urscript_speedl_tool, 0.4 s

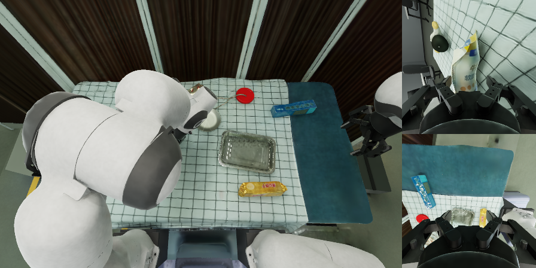R 466 590 251, -17 99 -1, 2 -1 -100, 85. L -174 801 299, -63 68 -38, 59 73 35, 85. Camera 865, -1 91 42, 100 1 0

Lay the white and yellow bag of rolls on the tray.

speedl(in_tool([0.000, 0.000, 0.000, 0.00, 0.00, 0.00]), a=5) # right
rq_move(1) # right
speedl(in_tool([0.000, -0.009, 0.004, -0.69, 0.05, 0.05]), a=5) # left
rq_move(0) # left
